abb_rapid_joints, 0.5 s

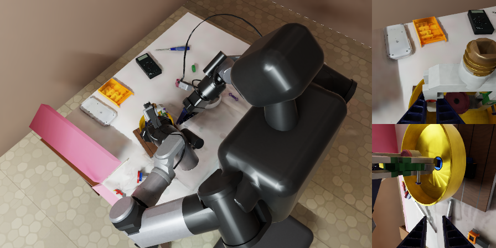R joints -25 -49 31 -112 -75 49 -43, 362 -42 123, 32 71 -63, -9 -64 -76, 21. L joints -48 46 -70 -122 -8 70 9, 449 42 151, 83 -26 -49, -29 -96 1, 13. Camera -42 415 1153, 32 -39 -86, -78 -62 -1
T_ROB_R: MoveAbsJ [-24.6,-49.4,31.4,-112.5,-75.0,48.9,-42.6], vmax, fine, tool0;
T_ROB_R: g_MoveTo 21.3;
T_ROB_L: MoveAbsJ [-48.1,45.9,-69.7,-122.1,-8.2,70.5,8.8], vmax, fine, tool0;
T_ROB_L: g_MoveTo 13.0;

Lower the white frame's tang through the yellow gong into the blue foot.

T_ROB_R: g_MoveTo 20.0;
T_ROB_L: MoveAbsJ [-47.5,46.2,-70.0,-122.0,-8.7,70.4,8.5], vmax, fine, tool0;
T_ROB_L: g_MoveTo 0.0;
